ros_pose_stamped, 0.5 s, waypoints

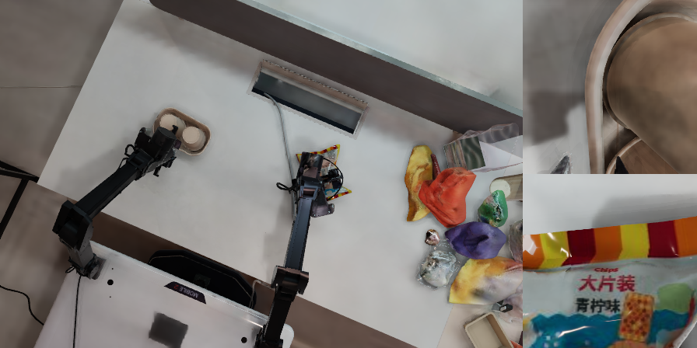R 525 -265 57, 21 -30 -93, -56 75 -37, 78. L 449 210 38, 36 -4 -93, 93 -8 37, 23. Camera 359 -126 1520, 8 3 -100, 39 -92 0
right_pose: {position: {x: 0.5254, y: -0.2650, z: 0.0567}, orientation: {x: -0.308, y: 0.933, z: -0.179, w: 0.051}}
right_gripper: {position: 0.0775}
left_pose: {position: {x: 0.4491, y: 0.2102, z: 0.0375}, orientation: {x: 0.725, y: 0.663, z: 0.122, w: 0.141}}
left_gripper: {position: 0.0228}

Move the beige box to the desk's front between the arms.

right_pose: {position: {x: 0.5221, y: -0.2616, z: 0.0662}, orientation: {x: -0.312, y: 0.932, z: -0.176, w: 0.051}}
right_gripper: {position: 0.0878}
left_pose: {position: {x: 0.4519, y: 0.2100, z: 0.0359}, orientation: {x: 0.725, y: 0.663, z: 0.124, w: 0.141}}
left_gripper: {position: 0.0000}
